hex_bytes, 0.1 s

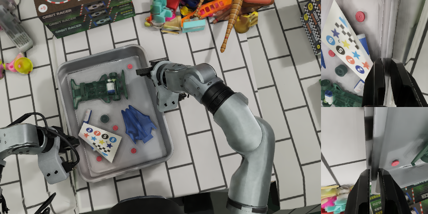R -27 723 231, -38 86 35, -92 -29 -28, 8. L -216 728 43, 31 95 -2, -91 29 -28, 9. Camera 779, 0 98 18, 100 0 0

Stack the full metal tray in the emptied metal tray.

800800800800800800FFF7FD8018057F77FD800FFF
